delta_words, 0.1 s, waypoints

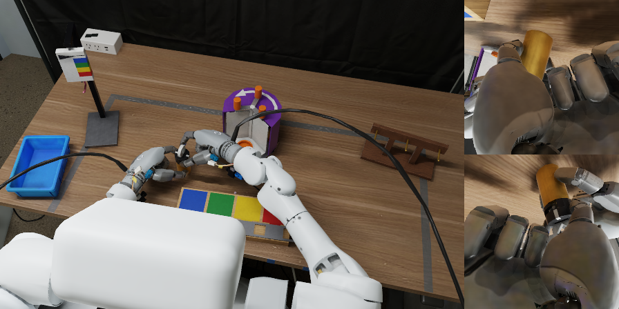R -137 1019 726, -70 71 -2, 5 3 -100, 40, tips -23 -132 245, -20 -184 246, -3 -139 141, 17 -141 135, 35 -148 125. L -146 1070 725, 63 75 20, -30 0 95, 37, tips -62 142 224, -62 192 226, -30 149 127, -9 151 124, 10 157 116. Camera 1093, 0 81 58, 100 0 0

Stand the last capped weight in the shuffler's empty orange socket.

R left 1 near 3 cw 19 tipleft 1 close 40 L right 3 near 3 ccw 19 close 37t500500500i500499500r500500500
